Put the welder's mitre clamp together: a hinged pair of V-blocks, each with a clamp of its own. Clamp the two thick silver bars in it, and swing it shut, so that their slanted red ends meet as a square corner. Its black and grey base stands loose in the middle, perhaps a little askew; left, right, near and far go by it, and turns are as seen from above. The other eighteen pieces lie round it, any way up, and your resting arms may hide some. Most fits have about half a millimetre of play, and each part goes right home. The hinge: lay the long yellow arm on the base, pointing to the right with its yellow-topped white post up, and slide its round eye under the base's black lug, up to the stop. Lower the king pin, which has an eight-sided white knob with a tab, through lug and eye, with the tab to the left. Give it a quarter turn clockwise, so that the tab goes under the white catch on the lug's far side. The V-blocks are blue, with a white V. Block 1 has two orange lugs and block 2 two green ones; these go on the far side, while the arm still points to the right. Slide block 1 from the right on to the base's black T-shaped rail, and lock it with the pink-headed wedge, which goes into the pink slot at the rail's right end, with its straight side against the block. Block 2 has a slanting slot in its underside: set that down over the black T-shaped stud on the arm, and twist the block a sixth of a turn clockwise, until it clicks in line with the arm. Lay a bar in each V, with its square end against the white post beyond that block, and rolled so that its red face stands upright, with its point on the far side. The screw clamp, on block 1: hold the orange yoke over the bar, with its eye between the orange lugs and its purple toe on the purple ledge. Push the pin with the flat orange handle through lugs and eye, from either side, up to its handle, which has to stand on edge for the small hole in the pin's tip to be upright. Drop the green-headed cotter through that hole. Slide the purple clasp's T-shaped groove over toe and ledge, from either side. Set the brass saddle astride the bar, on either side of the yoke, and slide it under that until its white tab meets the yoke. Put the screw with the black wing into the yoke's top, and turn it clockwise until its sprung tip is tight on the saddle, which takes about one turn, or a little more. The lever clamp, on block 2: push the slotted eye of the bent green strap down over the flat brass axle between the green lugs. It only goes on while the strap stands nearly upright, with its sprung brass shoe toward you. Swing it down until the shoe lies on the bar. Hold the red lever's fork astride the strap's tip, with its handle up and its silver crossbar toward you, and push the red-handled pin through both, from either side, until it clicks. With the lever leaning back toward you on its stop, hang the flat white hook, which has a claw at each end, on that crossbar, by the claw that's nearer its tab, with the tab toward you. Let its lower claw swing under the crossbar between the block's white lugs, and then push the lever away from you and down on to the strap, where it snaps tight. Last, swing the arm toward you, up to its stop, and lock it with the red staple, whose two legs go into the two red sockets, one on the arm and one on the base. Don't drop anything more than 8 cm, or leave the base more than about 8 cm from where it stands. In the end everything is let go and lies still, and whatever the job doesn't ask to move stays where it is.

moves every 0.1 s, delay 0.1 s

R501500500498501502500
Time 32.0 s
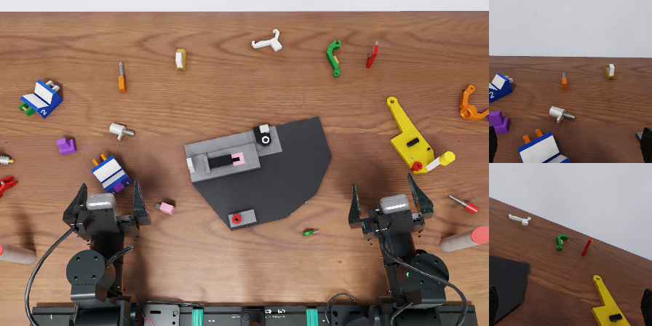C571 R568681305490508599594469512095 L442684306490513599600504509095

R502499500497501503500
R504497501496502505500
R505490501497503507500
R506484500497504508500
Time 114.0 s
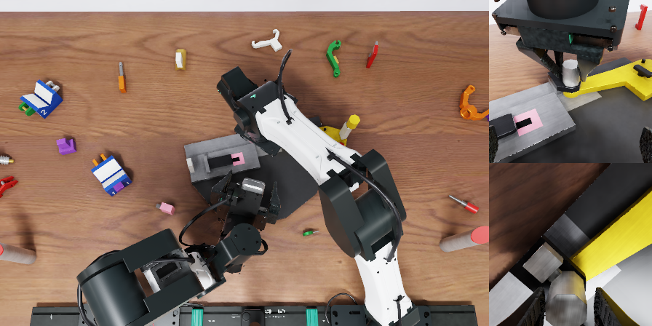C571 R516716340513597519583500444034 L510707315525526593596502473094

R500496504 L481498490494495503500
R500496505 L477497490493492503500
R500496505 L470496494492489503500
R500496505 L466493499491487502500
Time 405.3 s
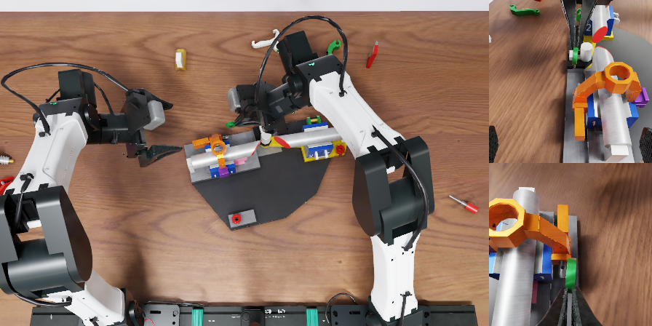C571 R500700342426566489481494598005 L471690336584548524524505403094

R489497491497497505496
R489497491497497505496
R489497491497497505496
R489497492497497505496
R489497491497497505496
R491497493497498504496
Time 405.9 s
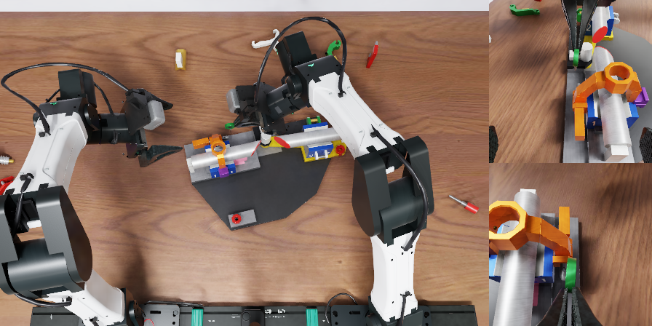C571 R499700341425565488480495598005 L471690336584548524524505403094

R493498494497498504496
R494498495498499503496
R494498495498499503496
R494498495498499503496
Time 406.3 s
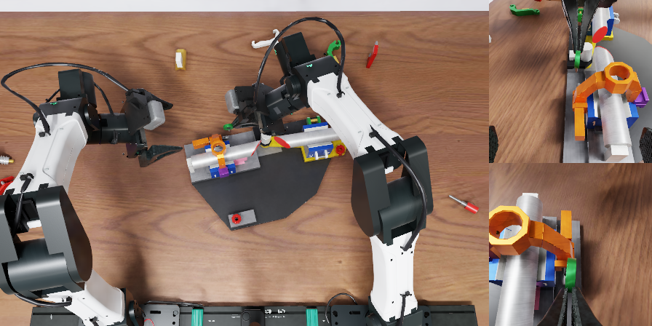C571 R499700341425565488480495598005 L471690336584548524524505403094

R494497495498499503496
R494497495498499503496
R494497495498499503496
R494496496498499503496
R494496496498499503496
R494496496498499503496
R494496496498499503496
R494496496498498503496
R494497496499499503496
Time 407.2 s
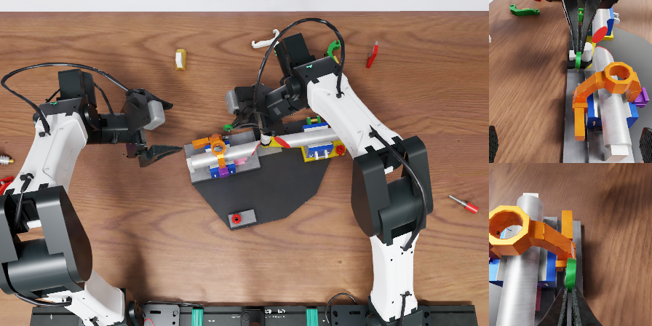C571 R499700340424564487480496598005 L471690336584548524524505403094

R496497498
R497498498
R498498498
R498498498
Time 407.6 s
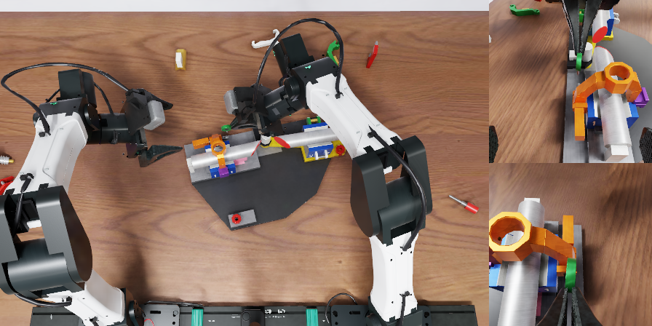C571 R498700340424563487480496598005 L471690336584548524524505403094

R496499498498496500496
R493500498497492499496
R492501502500492500496
R492501506505494502496
R495496505506496503496
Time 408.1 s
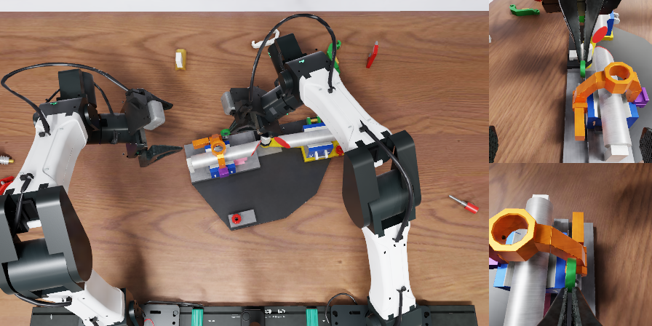C571 R497703339426564479475503597005 L471690336584548524524505403094

R496496505505497503496
R496499504504498503496
R496499504504498502496
R497499503503498502496
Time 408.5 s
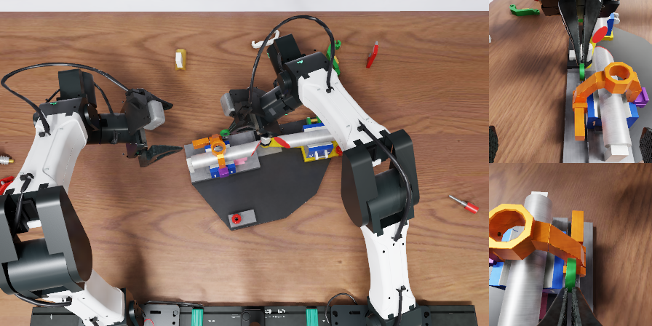C571 R497704339426564480474501597005 L471690336584548524524505403094

R497499501502498502496
R497499501502499502496
R497498501502499502496
R498498500
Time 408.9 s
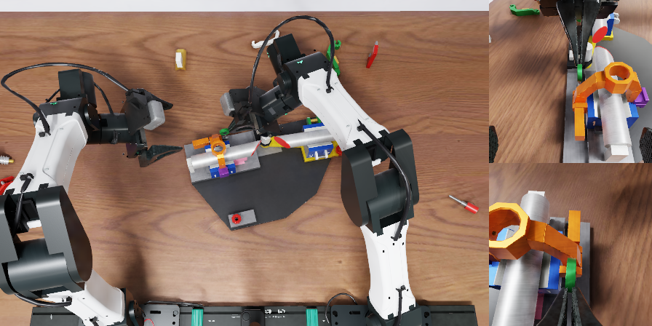C571 R497704340426564480474500597005 L471690336584548524524505403094

R499498499
R498498499
R498498499
R498498499
R498498499
R498498499
R499498499
hold
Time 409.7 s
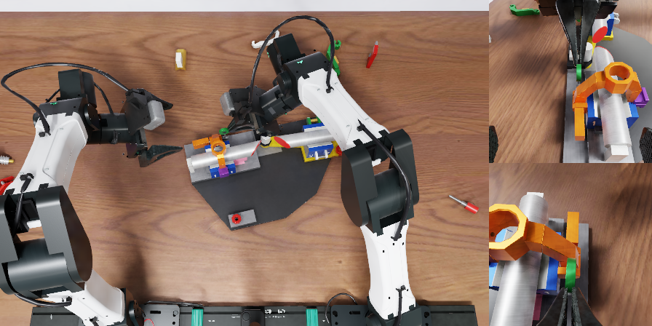C571 R497704340425563480474500597005 L471690336584548524524505403094

hold
hold
R500500500
R500502500
R500502500
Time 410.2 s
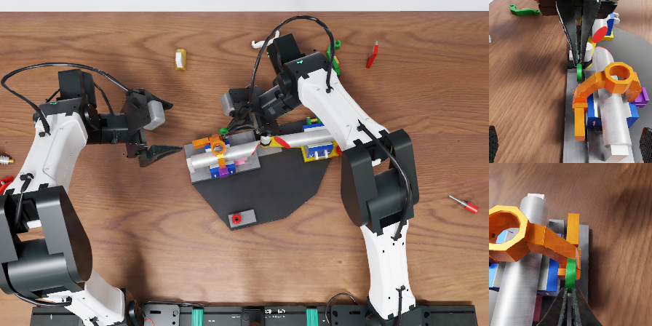C571 R497703340425563480473499596005 L471690336584548524524505403094

R500503500
R500504500
R500505500
R500505499
R500506499
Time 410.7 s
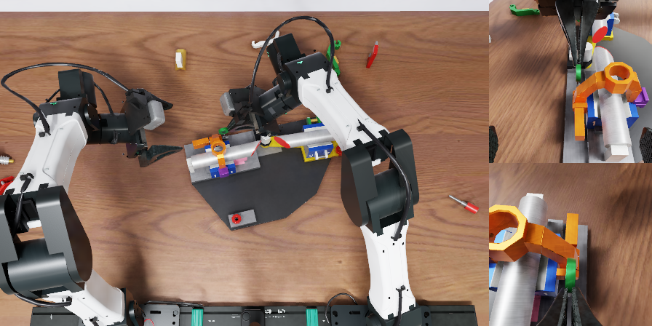C571 R496704340425563480473498596005 L471690336584548524524505403094

R500506499
R500506499
R500507499
R501507499
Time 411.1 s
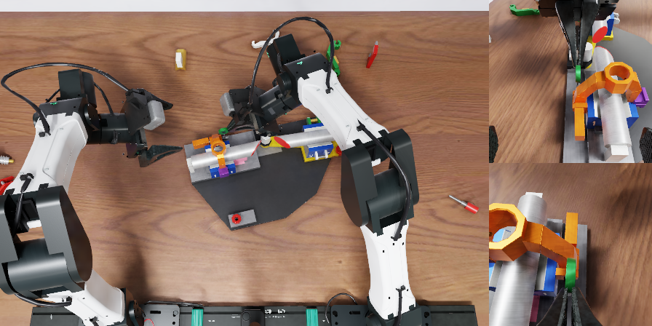C571 R496704340425563481473498596005 L471690336584548524524505403094

R501506499
R500506499
R500506499
R500506499
R501506499
R501505499
R500505499
R500505499
R501505499
R501505499
R501505499
R501505499
R501505499
R500505499
R500504499
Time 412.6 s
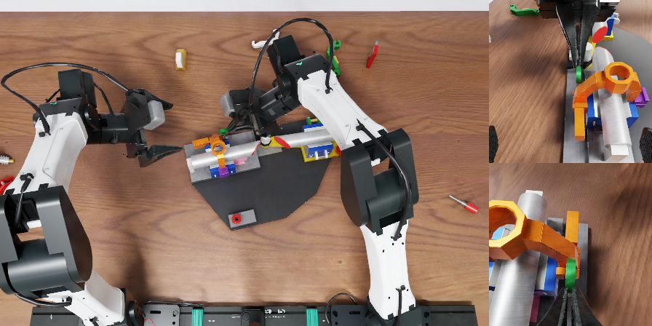C571 R496705340425563480473498596005 L471690336584548524524505403094

R500504499
R500504499
R500503500
R500503500
R500503500
R500502500
R500502500
R500502500
R500502500
R500502500
hold
R501500500
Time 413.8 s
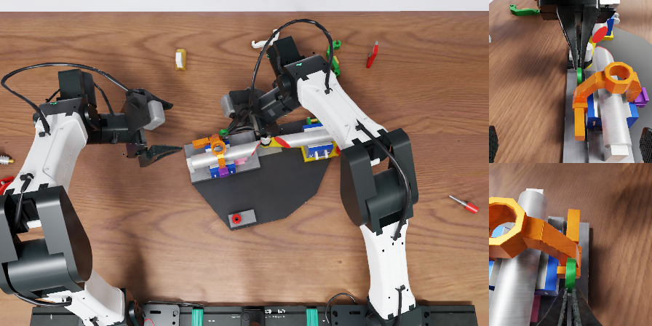C571 R497705340425563480473499596005 L471690336584548524524505403094

R500500500
R500500501
R500501500
R500501500
R501501501
R500502501
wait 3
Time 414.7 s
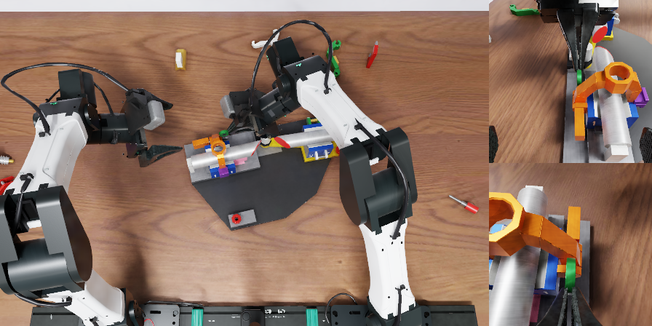C571 R497706340425563480473499596005 L471690336584548524524505403094

hold
R501503500500501499496
R502506500
R503508499498501497496
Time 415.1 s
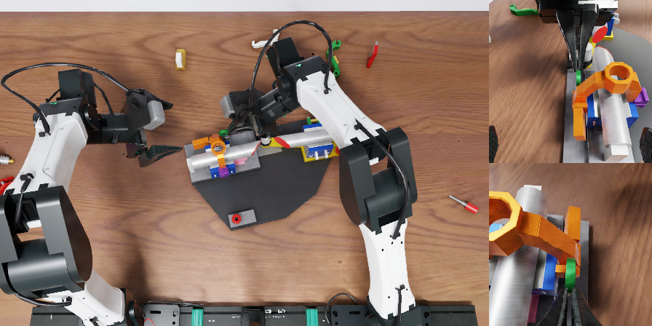C571 R496707340425563480473499596005 L471690336584548524524505403094

R503509499498501496496
R503509500498501496496
R503508501499501497496
R503506501500501497496
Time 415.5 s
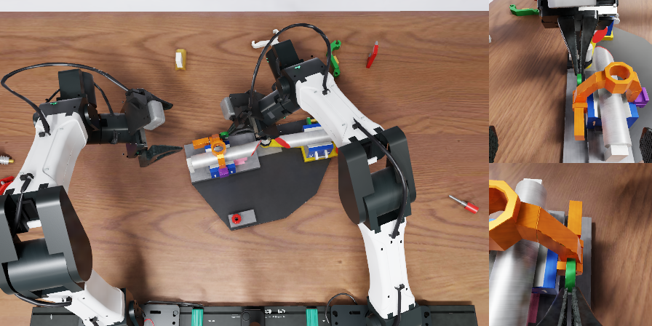C571 R497709340425563479473500596005 L471690336584548524524505403094

R503504501500501497496
R503504500500501497496
R503504500500501497496
R503504500499501497496
R503504500499501497496
R503504501500501497496
R503504501500501497496
R503504500500501497496
R503505500499501497496
R503504500499501497496
R503504501500501497496
R503504501500501497496
R503504500500501497496
R503504500499501497496
R503504500499501497496
R503504501500501497496
R503504501500501497496
R503505500499501497496
R503504501500501497496
R503504501500501497496
R503504500500501497496
R503504500499501497496
R503505500499501497496
R503504501500501497496
R503504501500501497496
R504506501500502496496
R505507502500502496496
R507508502500503496496
R507510502500503495496
R508511502500504495496
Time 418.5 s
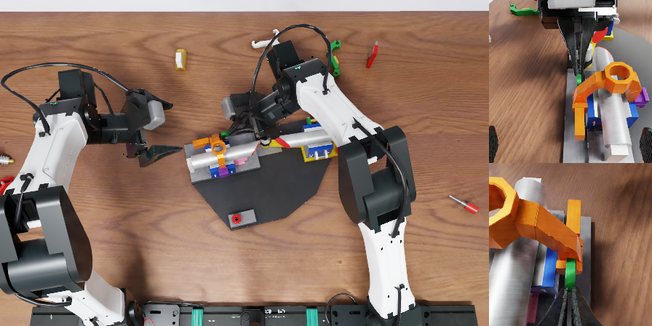C571 R497709340424562480474499596005 L471690336584548524524505403094

R509511503500504493496
R509511502500504492496
R508510502501503492496
R508510502501503492496
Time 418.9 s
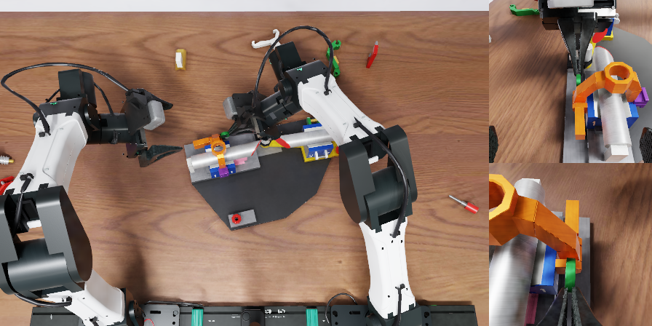C571 R497709340423560480475500597005 L471690336584548524524505403094

R508510502501503492496
R508510502501503492496
R508510502501503491496
R508510502502503491496
R508510502502503491496
R505503502501501496496
R502496502500500501496
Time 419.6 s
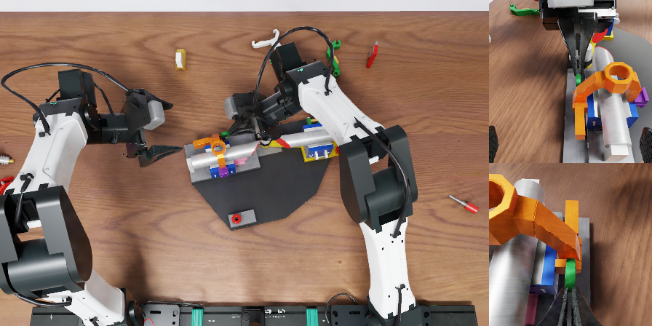C571 R497709340423560480475500597005 L471690336584548524524505403094

R503496503500500500514
R503497503501500500514
R502497504501500500510
R501496504
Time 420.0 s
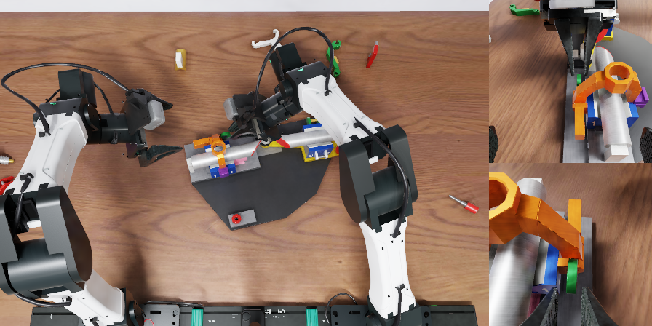C571 R497710340423560479474500597017 L471690335584548524524505403094

R501495504
R501495505
R506491506 L498501501500500503500
R511487507 L496502502499500505500
R518481511503501501500 L493503504499499507500
